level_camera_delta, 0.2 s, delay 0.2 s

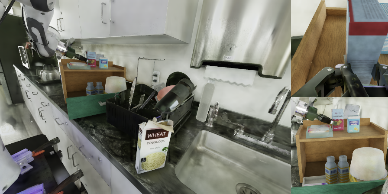R -457 74 990, 71 41 57, 63 -1 -78, 34. Camera 352, 3 32 95, 100 -9 0

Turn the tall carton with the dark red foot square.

R550495551503503496466
